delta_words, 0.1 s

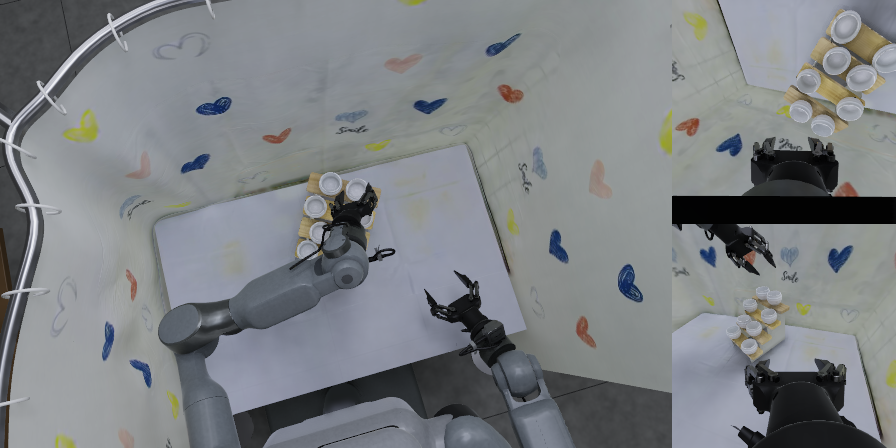R 264 1365 120, -41 60 69, 86 0 51, 89. L 49 1269 335, 13 69 71, -91 38 -20, 68. Camera 1587, 0 98 19, 100 0 0

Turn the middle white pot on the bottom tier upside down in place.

L right 2 down 15 near 3 cw 5 tipleft 8 close 1
